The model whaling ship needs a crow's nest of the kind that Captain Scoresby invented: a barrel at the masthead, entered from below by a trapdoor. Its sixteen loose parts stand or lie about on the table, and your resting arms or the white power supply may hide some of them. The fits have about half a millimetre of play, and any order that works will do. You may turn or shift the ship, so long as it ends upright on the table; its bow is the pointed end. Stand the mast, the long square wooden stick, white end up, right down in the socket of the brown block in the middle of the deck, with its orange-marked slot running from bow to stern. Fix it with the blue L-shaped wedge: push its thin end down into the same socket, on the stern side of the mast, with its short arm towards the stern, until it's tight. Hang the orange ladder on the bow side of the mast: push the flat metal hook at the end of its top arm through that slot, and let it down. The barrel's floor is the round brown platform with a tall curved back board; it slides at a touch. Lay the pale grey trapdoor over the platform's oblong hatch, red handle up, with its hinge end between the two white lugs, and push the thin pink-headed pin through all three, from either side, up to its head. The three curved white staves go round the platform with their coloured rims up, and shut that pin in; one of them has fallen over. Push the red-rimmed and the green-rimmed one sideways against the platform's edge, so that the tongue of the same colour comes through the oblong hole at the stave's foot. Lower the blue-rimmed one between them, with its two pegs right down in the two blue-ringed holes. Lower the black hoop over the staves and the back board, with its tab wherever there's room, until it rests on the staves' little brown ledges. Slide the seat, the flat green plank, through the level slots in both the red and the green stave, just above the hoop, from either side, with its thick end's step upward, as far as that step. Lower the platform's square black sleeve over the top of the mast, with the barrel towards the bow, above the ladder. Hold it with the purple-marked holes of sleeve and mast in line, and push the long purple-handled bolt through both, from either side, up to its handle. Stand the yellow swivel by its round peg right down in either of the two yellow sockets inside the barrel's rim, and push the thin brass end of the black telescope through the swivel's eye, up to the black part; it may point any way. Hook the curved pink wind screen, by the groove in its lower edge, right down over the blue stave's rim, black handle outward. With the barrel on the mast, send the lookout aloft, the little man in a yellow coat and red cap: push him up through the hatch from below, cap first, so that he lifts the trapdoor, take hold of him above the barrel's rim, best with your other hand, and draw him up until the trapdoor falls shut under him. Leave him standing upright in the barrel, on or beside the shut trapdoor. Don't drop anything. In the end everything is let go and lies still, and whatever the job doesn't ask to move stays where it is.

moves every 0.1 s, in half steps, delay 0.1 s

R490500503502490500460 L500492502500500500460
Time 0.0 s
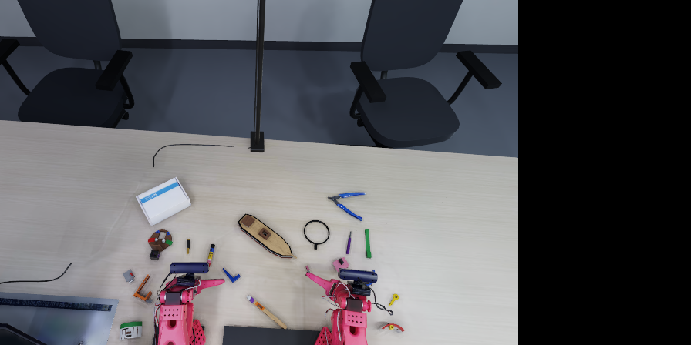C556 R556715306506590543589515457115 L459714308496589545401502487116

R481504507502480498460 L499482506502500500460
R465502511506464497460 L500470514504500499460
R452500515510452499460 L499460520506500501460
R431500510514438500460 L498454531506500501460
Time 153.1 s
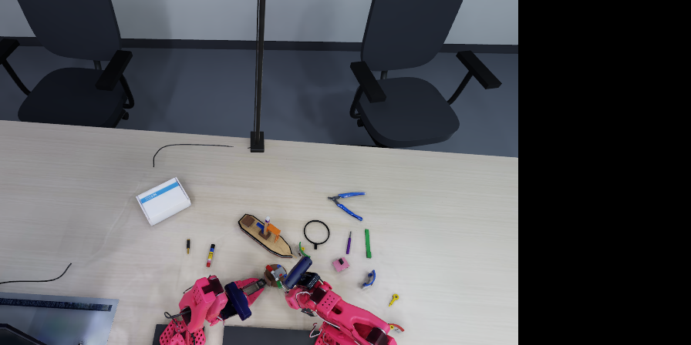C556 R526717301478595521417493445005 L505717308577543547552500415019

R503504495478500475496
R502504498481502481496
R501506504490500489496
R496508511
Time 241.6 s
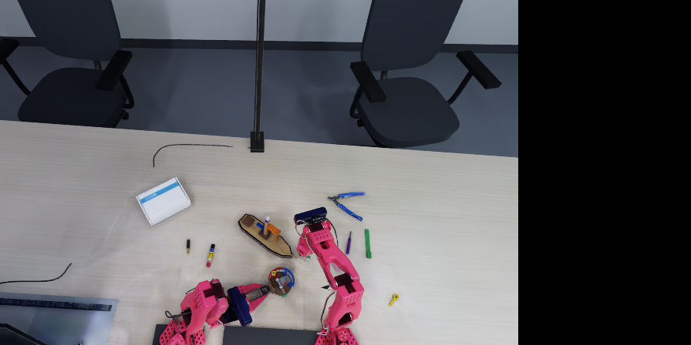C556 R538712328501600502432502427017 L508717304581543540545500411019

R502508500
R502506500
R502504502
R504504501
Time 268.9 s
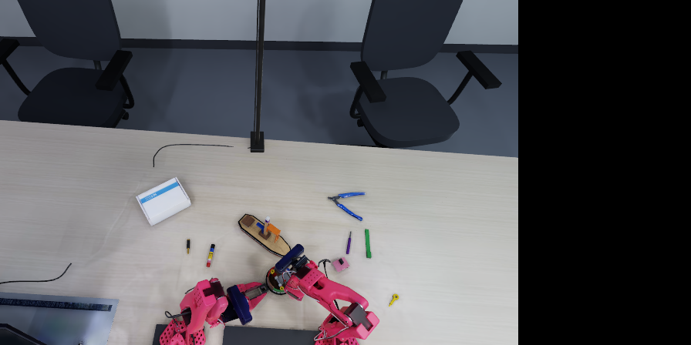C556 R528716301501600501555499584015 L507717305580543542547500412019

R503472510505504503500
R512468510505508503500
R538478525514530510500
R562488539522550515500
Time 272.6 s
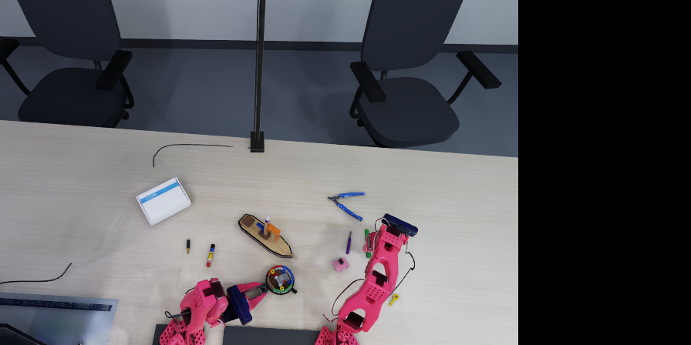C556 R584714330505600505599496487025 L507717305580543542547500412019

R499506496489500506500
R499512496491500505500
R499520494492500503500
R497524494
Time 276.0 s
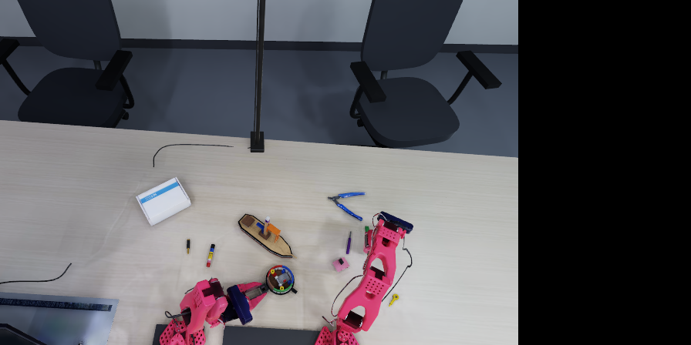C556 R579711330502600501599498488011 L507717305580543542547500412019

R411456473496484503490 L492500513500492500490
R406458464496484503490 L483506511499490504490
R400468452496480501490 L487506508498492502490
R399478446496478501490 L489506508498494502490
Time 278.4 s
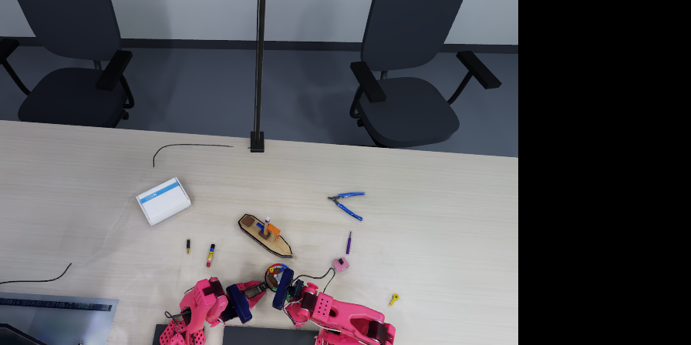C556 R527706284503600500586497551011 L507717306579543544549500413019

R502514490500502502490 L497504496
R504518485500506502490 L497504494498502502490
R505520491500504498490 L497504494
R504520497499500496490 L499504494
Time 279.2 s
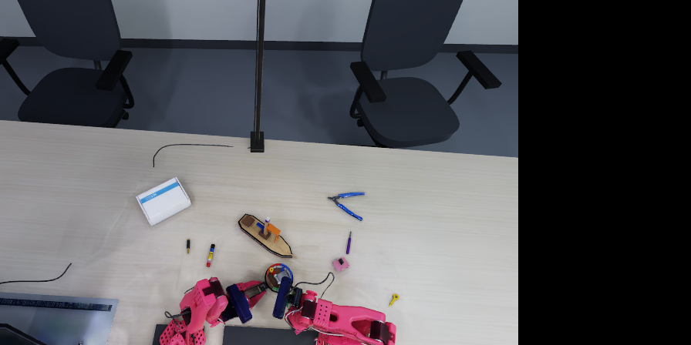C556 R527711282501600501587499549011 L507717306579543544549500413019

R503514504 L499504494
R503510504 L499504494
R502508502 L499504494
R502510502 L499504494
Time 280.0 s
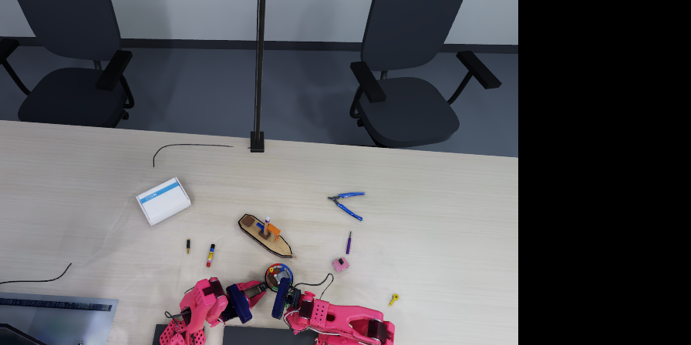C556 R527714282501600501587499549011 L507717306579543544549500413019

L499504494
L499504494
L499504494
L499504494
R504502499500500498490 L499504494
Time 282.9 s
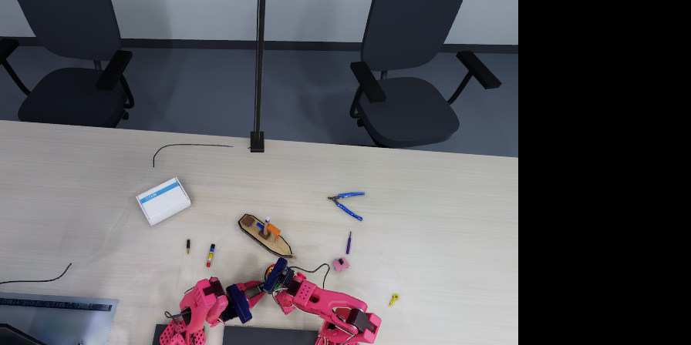C556 R522715292503600499586498550011 L507717306579543544549500413019

R490498516
R492498511 L498502498
R494498511 L498502498
R492498515
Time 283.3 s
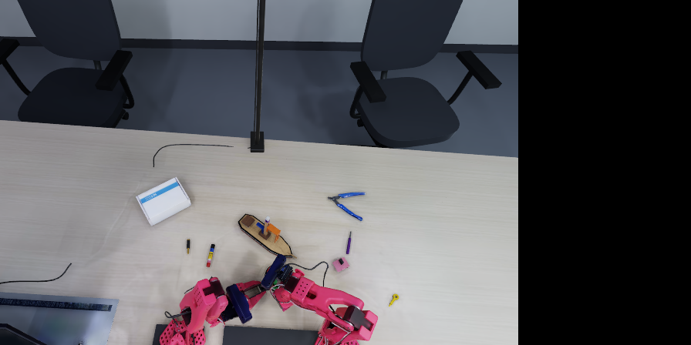C556 R521715294503600499586498550011 L507717306579543544549500413019

R492498513
R494498513500502500490
R494498515
R492496515 L498502498
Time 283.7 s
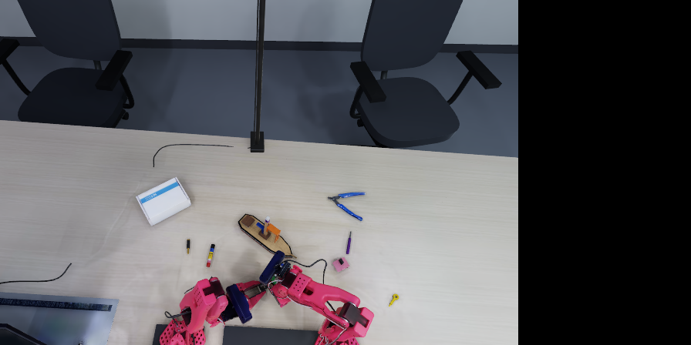C556 R520715296503600499586498550011 L507717306579543544549500413019

R492496515
R495498509
R495498509
R494496511
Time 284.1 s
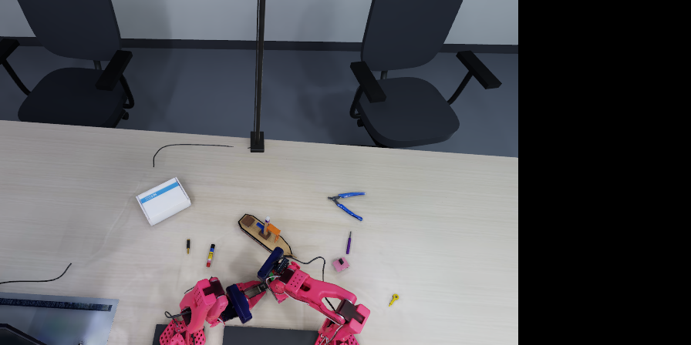C556 R519715298503600499587498550011 L507717306579543544549500413019

R494496511502502502490
R492496513503502506490
R500500500500500500490
R500500500 L497502496
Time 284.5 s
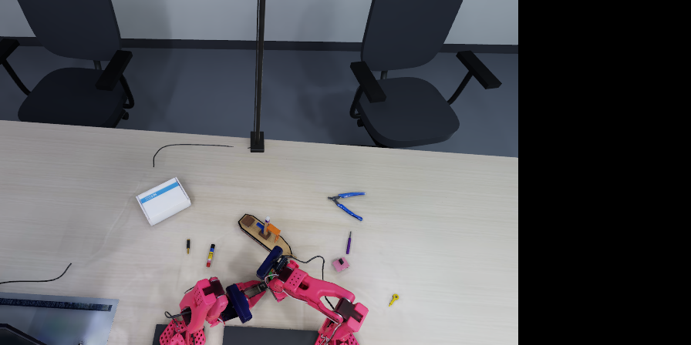C556 R518715299504600499586497550011 L507717306579543544549500413019

L499502496
hold
R498496498503502504490 L499502496
R497494496505504507490
R496496503
R497498509500500500490
R494498511
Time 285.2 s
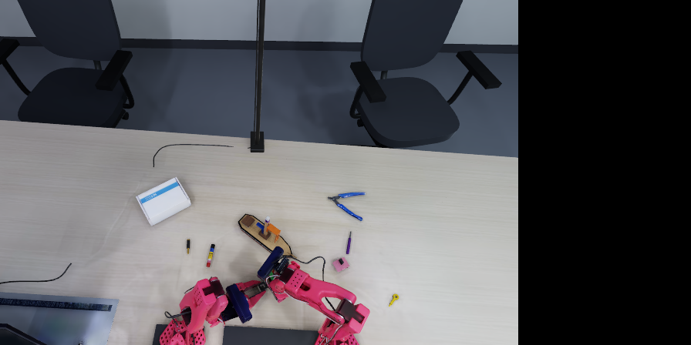C556 R518715299503600500587498550011 L507717306579543544549500413019

R490494512505502505490
R492494511505502505490
R491494509505502505490
R491494509505502505490
R491494509505502505490
R491494509505502505490
R491494509505502505490
R493494509505502505490
R493494509505502505490
R494494503503502506490
R497496496
R501498494
R503500493
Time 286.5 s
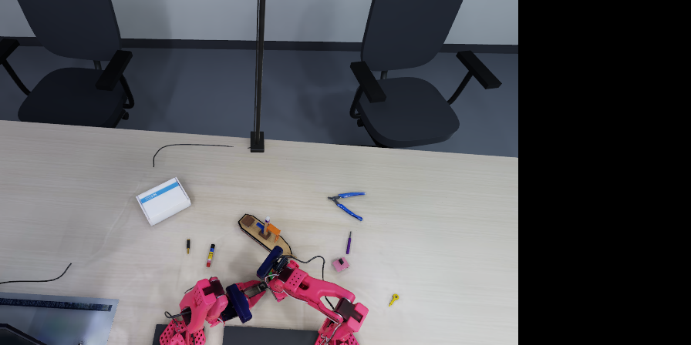C556 R518715299503600500587498550011 L507717306579543544549500413019

R502500498500500498490
R501500504497498496490
R499500504500500498490
R493498507503502504490
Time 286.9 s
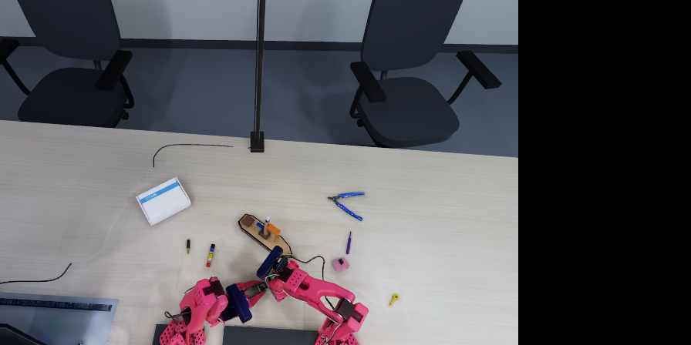C556 R518715299504600499587497550011 L507717306579543544549500413019

R495496507
R495496507
R495496507 L499502496
R495496505 L499502496
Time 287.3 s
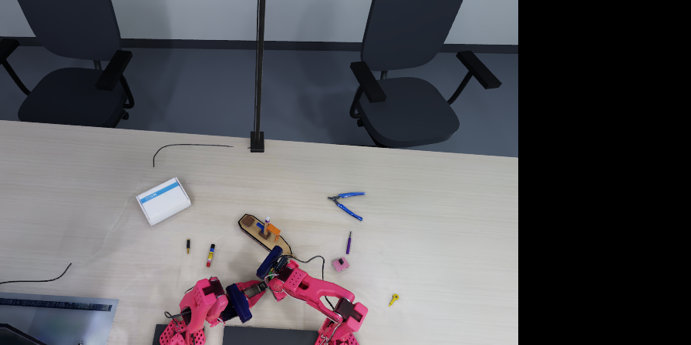C556 R518715299503600499587497550011 L507717306578543545549500413019

R495496505
R497496507 L499502496
R497498505 L499502496
R497498505 L499502496
R498498502 L499502496
R500498500 L499502496
R502500498 L499502496
R502500498 L499502496
L499502496
L499502496
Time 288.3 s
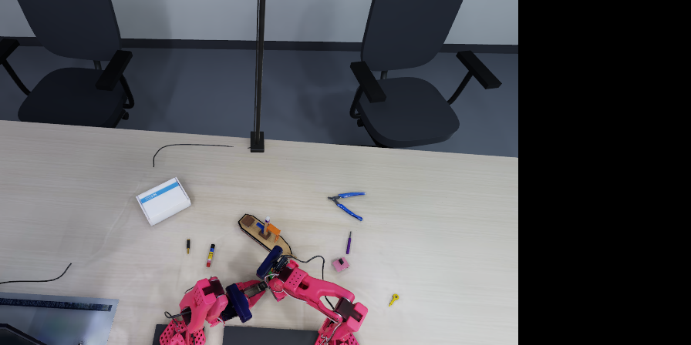C556 R518715299503600499587498550011 L506717306578543545550500413019

L499502496
L499502496
L499502496
L499502496
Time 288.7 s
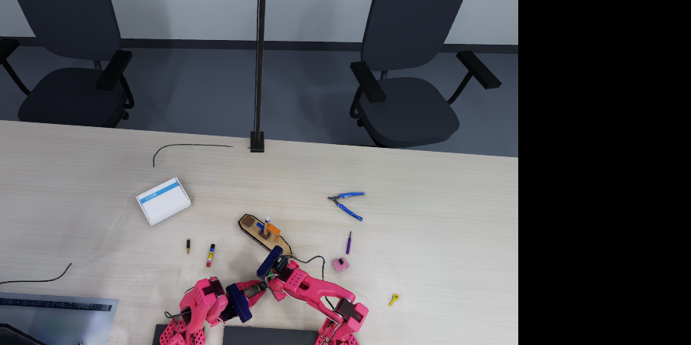C556 R518715299502600500587498550011 L506717306578543545550500413019

L499502496
L499502496
R502500498500500500514 L499502496
R502500498500500500508 L499502496
R502500498498498498505 L499502496
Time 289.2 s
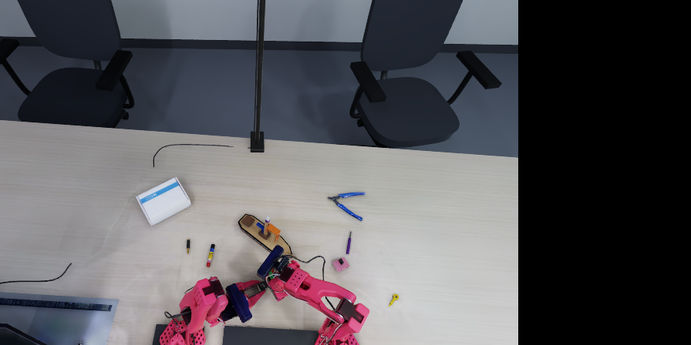C556 R518714300500600502587499549019 L506717306578543545550500413019

R503504493495498495500 L499502496
R503502493 L499502496
L499502496
L499502496
L499502496
R504500497 L499502496
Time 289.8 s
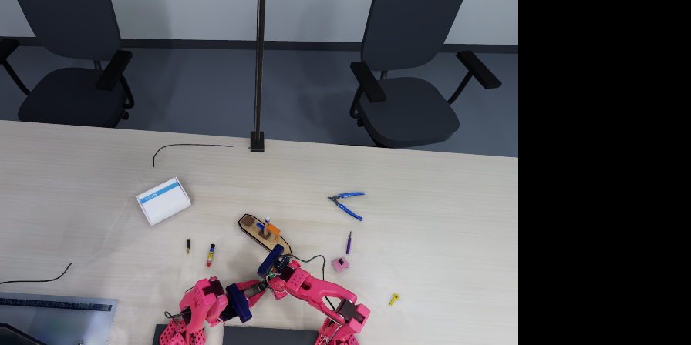C556 R518714300500600502587499549018 L506717306578543545550500413019

R508498499498498498500 L499502496
R508488499 L499502496
R504476499500500500500 L499502496
R505468509505506505500 L499502496
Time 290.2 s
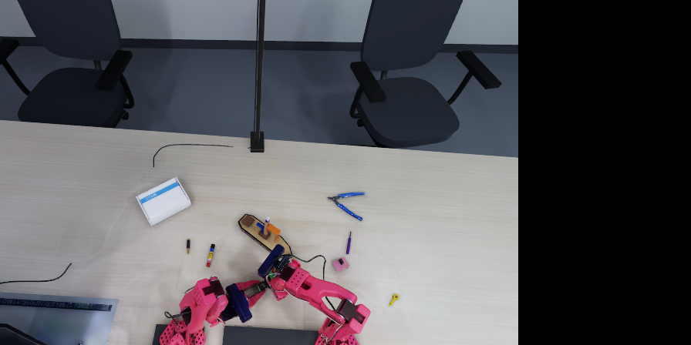C556 R518712299501600501587499549018 L506717306578543545550500413019

R513470516505512507500 L499502496
R534472535515532516500 L499502496
R552474549522546523500 L499502496
R570480548528556522500 L499502496
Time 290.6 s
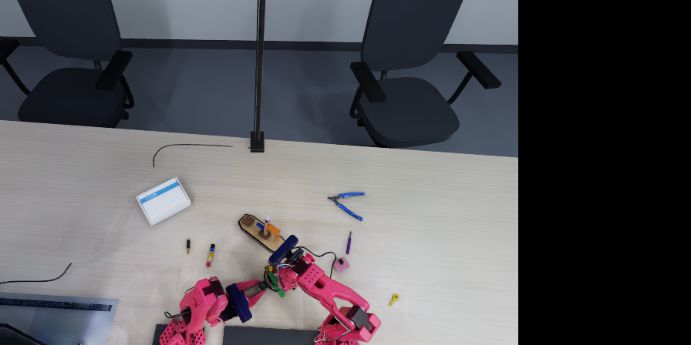C556 R524705307491599512596505529018 L506717306578543545550500413019

R578480547532560522500 L499502496
R574484535531552516500 L499502496
R566486524528546510500 L499502496
R548494513519532505500 L499502496
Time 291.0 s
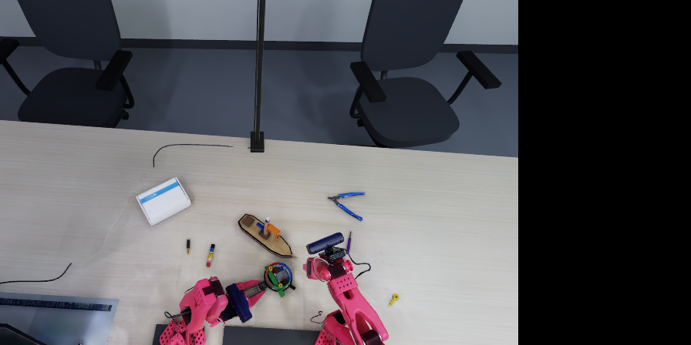C556 R539700315489591539598516492018 L506717306578543545550500413019

R531498507513522504500 L499502496
R515502504506510501500 L499502496
R504502501
R502504500 L499502496
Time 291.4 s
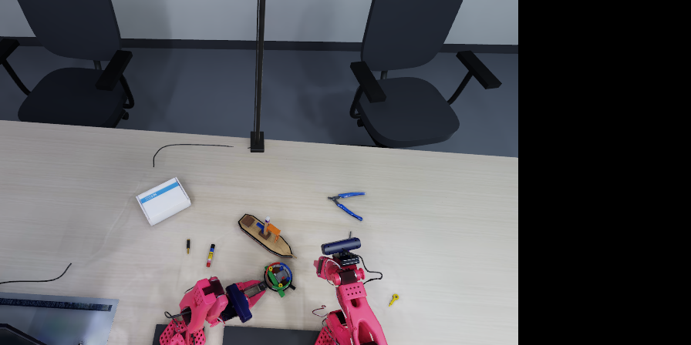C556 R543699316491589546597518484018 L506717306578543545550500413019

R502504500 L499502496
L499502496
L499502496
L499502496
L499502496
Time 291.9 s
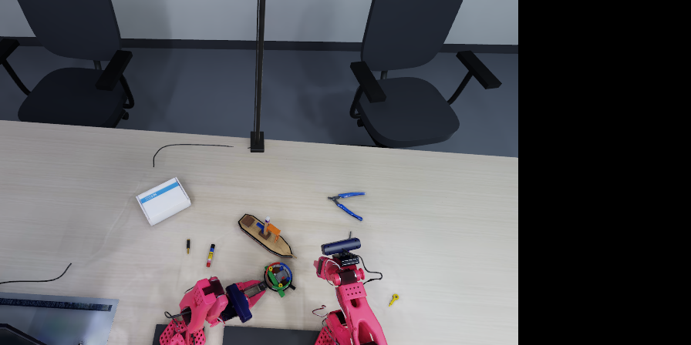C556 R543699316491589545597518484018 L506717306578543545550500413019

L499502496
L499502496
R502500500500500500493 L499502496500502502514
R502500500500500500493 L499502496500502502508
R500500500500500500495 L502500498500502500505
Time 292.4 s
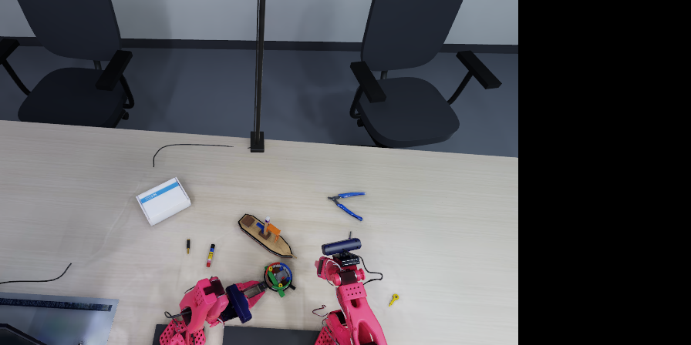C556 R543699316491589546597518484012 L505719304577549541547500412027

L507488509505498491500
L507488509503498491500
L509488509505498491500
L507488507505498493500
L507490507503498493500
L507490507503498493500
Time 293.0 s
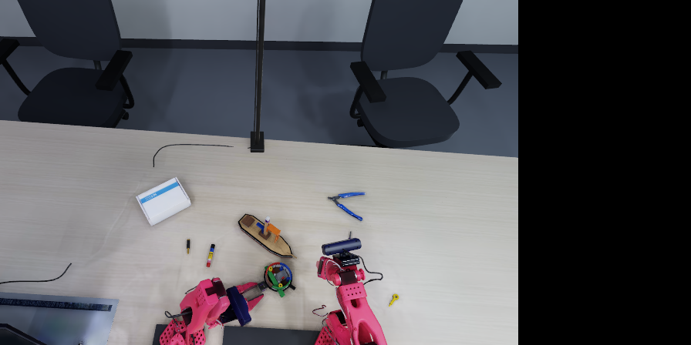C556 R543699316491589546597518484011 L505719304577548541547500412026

L509488507503498493500
L511484504503500493500
L509484507
L508484511503498495500
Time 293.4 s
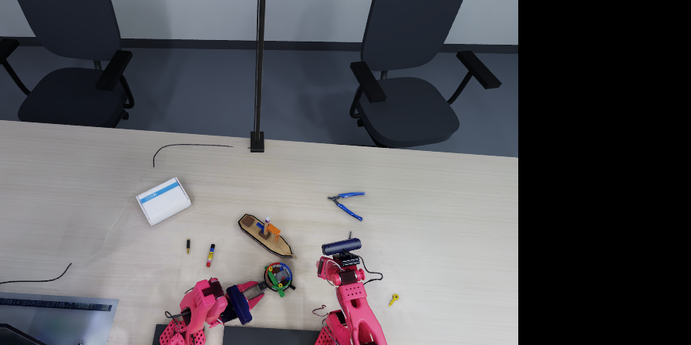C556 R543699316491589546597518484011 L506718305577548542548500412026

L505482507
L505480503
L500478500
L498476498499498494500
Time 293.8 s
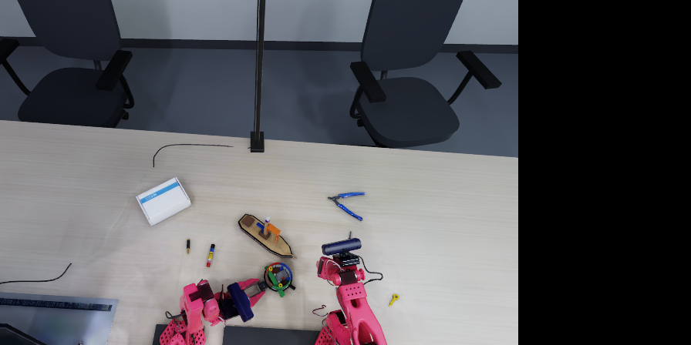C556 R543699316491589546597518484011 L506715305577548543549500413026

L497476494499500496500
L499478492502502498500
L499480494
L499482496500500498500
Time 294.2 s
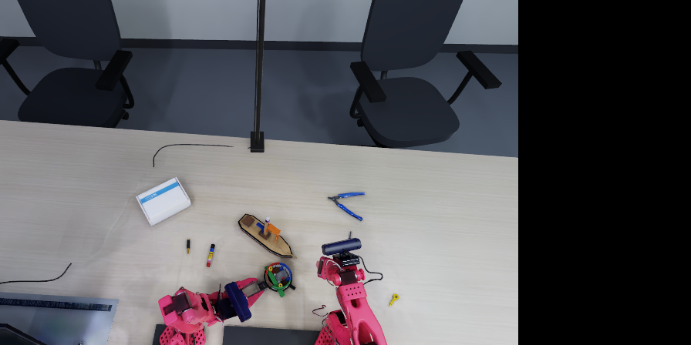C556 R543699316491589546597518484011 L505712305577548543549500413026

L496486515496492503500
L491486534497482505500
L477484552493470507500
L469484563490462512500
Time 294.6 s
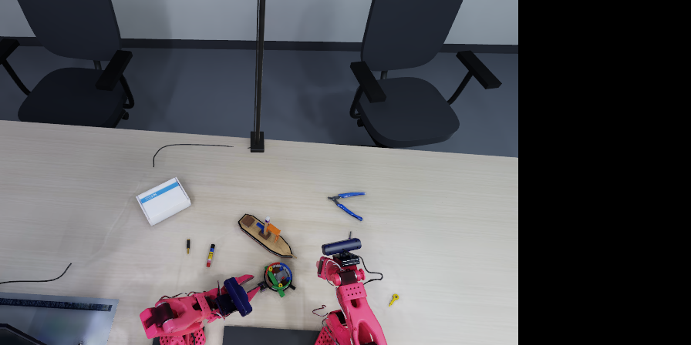C556 R543699316491589546597518484011 L500712310565558549559501419026

R484502502500492502500 L453478566488456512500
R468502505500484502500 L440472561486454512500
R440506503505468503500 L430468549483452511500
R419510502507456503500 L423464538483452511500
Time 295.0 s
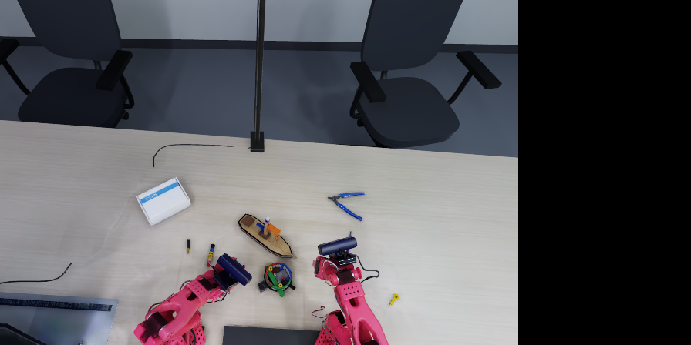C556 R535700317482586547598519501011 L484709322534576556585501448026

R399512487507444505500 L418460518481454509500
R383516473507438507500 L418456504481454507500
R397516463505444507500 L432460494486460504500
R417514456503454506500 L444466488490468503500
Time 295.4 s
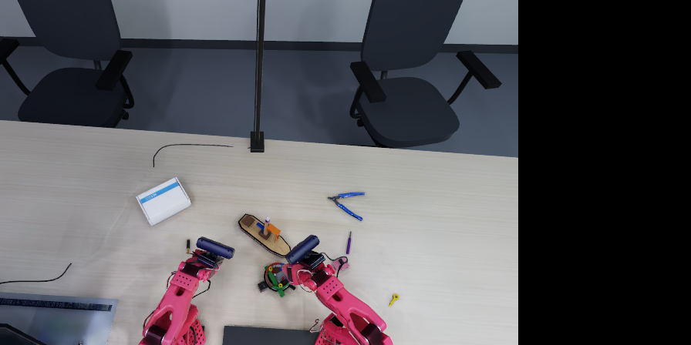C556 R514704311461583539588521542011 L468703321510587548597501477026

R442508466503468506500 L462474489494478501500
R462504475501480504500 L477478493500486500500
R480500487500490502500 L490484499504492499500
R491498495 L499488504506498499500
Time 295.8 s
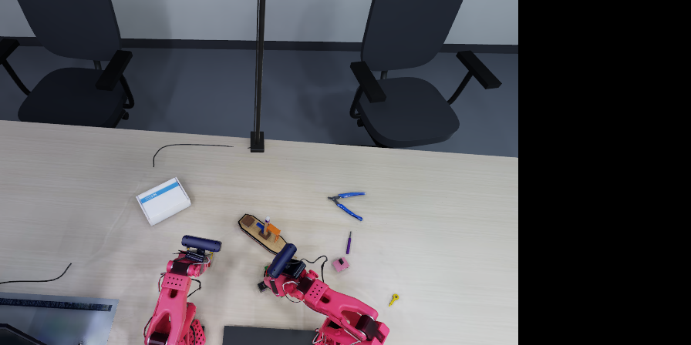C556 R508705307455583534582522553011 L463700319505589545599501486026

R496498499 L503490506506500499500
R496498499 L503492506506500499500
R494496499 L501492506506500499500
R495498497 L501492506506500499500
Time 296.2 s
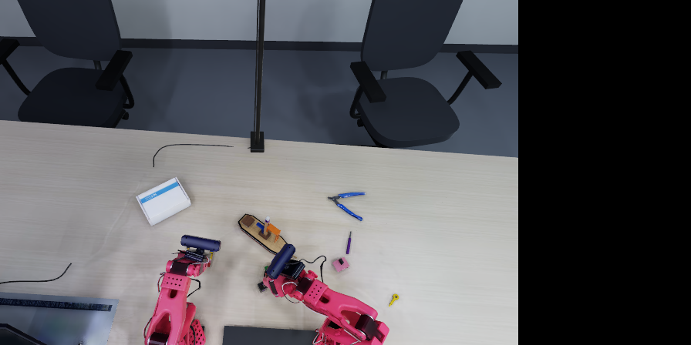C556 R507704307455582535582522553011 L463700319505589545599501486026

L503494504
L502496502
hold
hold
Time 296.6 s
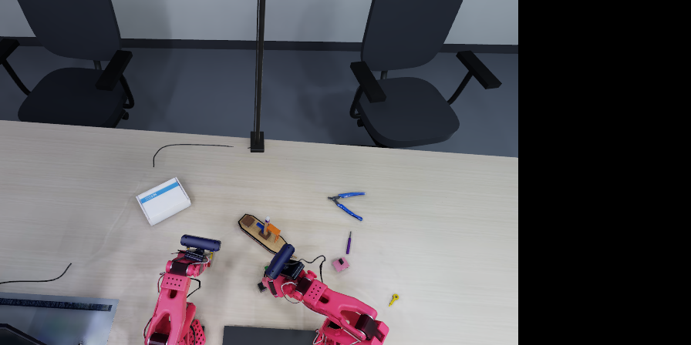C556 R507704307455582534581523553011 L463700319505588546599501486026

hold
R502502502495502491507
R507504503487502482507
R509504503479500467500
R509506503471500458500
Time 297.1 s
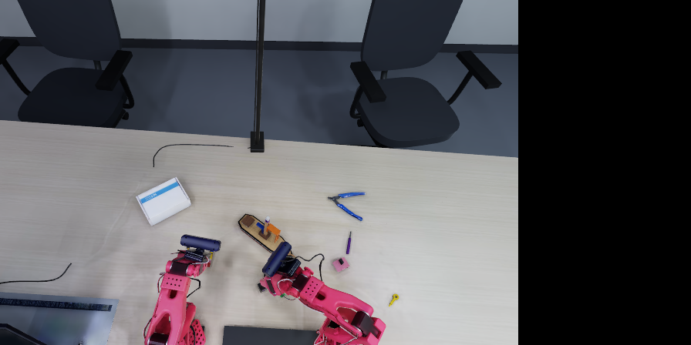C556 R508705307466591526584517551018 L463699319505588547599501486026

R507502503472502460500
R507502503474500463500
R507500503479500471500
R507502503482500474500
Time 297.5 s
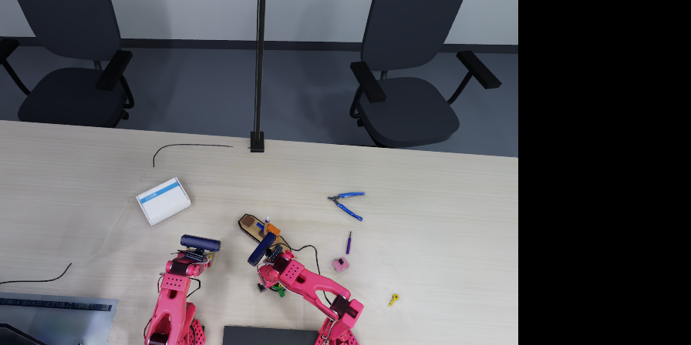C556 R509706306493599507587503549018 L463699319505588547599501486026

R505506503487498484500
R505510503495498491500
R506516501
R506524501
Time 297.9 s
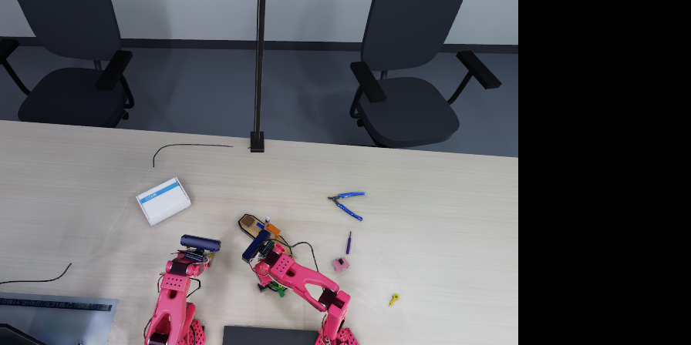C556 R509708306501600502587498549018 L463699320505588547599501486026

R507522503
R507516503
R500508500500500500500
R496504499
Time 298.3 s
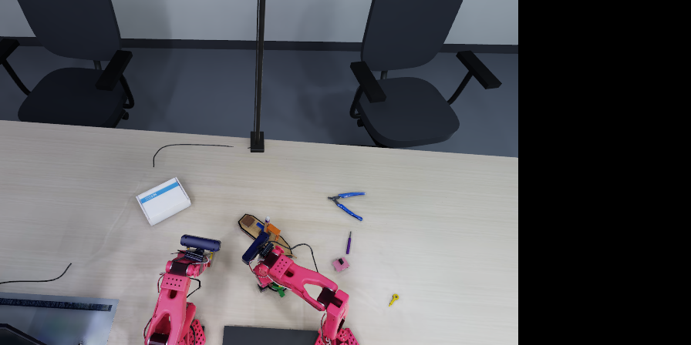C556 R509711307501600502587499549018 L463699320505588547599501486026

R495502497
R497502496
hold
hold
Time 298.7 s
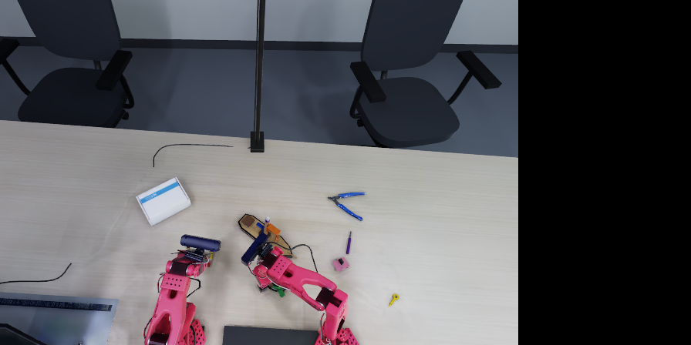C556 R509712306502600501587498549018 L463699320505588547599501486026

hold
hold
R500500500500502500483
R500500500500502500483
R500500500500500500492
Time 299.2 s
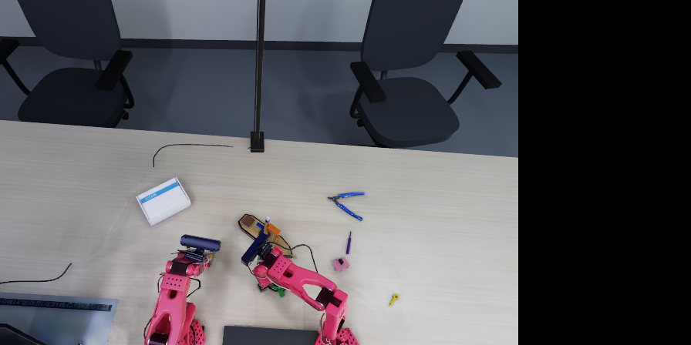C556 R509712306502600501587498549003 L463699320505588547599501486026

hold
hold
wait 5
R498486502
R496474503503500504498
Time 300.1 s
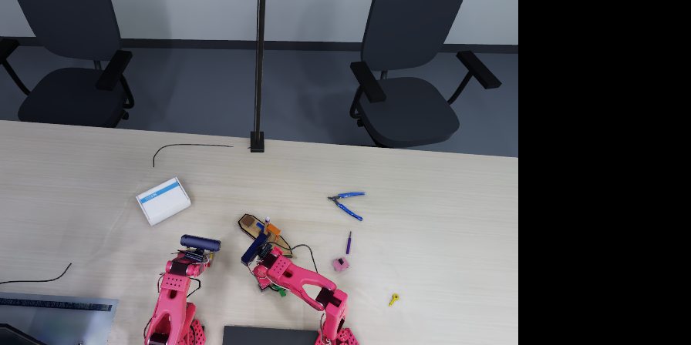C556 R508712306502600501587498549003 L463699320505588547599501486026

R501474506500510502498
R505476509500522500498
R507486517500548500498
R508494525500568500498
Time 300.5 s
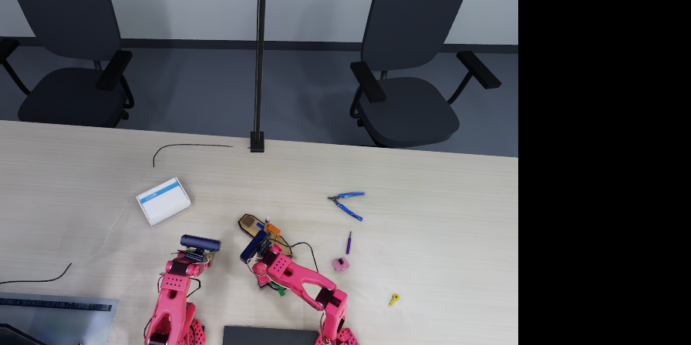C556 R508708307502600501594498533003 L463699320505588547599501486026

R510500529500578500498
R512500528500584500498
R515500530500584498498
R515498530500584500498
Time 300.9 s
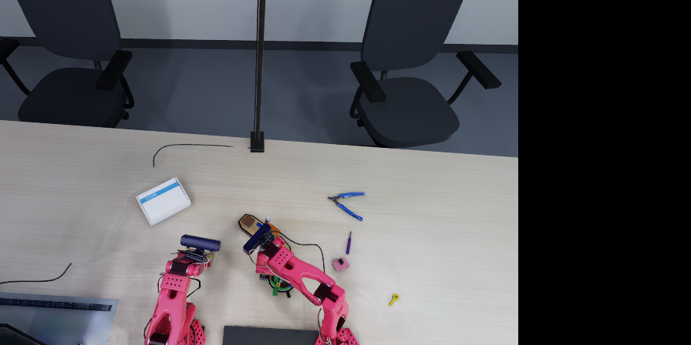C556 R510708313502600500596498473003 L463699320505588547599501486026

R514500526500576500498
R514500524500570500498
R515500520500560500498
R515500518500550500498
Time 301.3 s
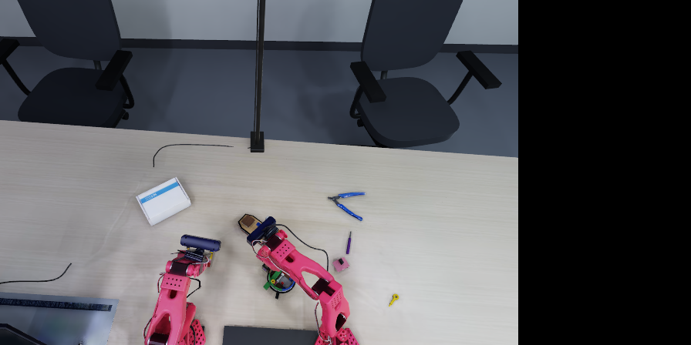C556 R511708318502600500570499429003 L463699320505588547599501486026

R512512512500532498498
R509524507500516498498
R507524503500508500498
R506518501
